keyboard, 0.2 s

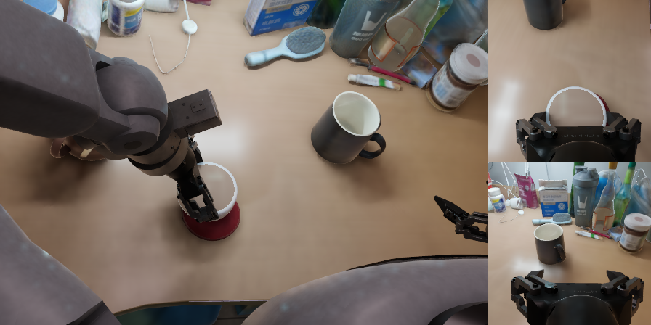R 514 676 356, -30 57 77, 93 1 36, 102. L 143 785 359, 50 86 10, 27 -5 -96, 93. Camera 828, 22 86 46, 97 -25 0

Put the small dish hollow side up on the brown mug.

L> a1 r40 s2 k3 q3 l3 x13
